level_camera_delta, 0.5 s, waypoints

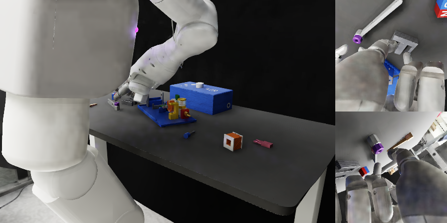R -206 295 1131, -61 76 21, -26 5 -96, 27, tips -42 -81 195, -38 -114 195, -19 -80 97, 0 -82 92, 20 -87 81. L -211 281 1238, 7 100 -4, 83 -4 56, 22, tips -42 85 194, -40 115 195, -17 78 100, 1 80 93, 21 82 84. Camera 347, 0 30 95, 100 0 0

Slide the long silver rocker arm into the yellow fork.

R507481497500500500502t500500500i500500500m500500500 L500500500500500500499r500500500
